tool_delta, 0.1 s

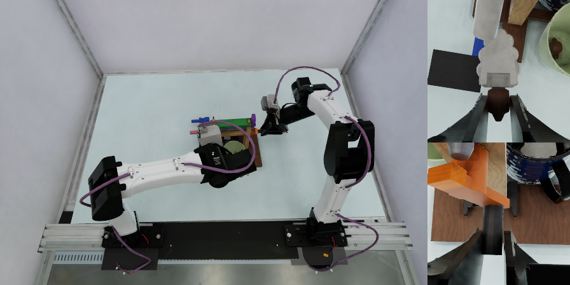R 153 833 526, -86 51 -7, -7 0 100, 12. L -27 797 391, -15 64 75, 97 -4 22, 14. Camera 961, -2 87 50, 100 3 0

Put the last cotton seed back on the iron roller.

R500500500500500500488 L513563500492504512486
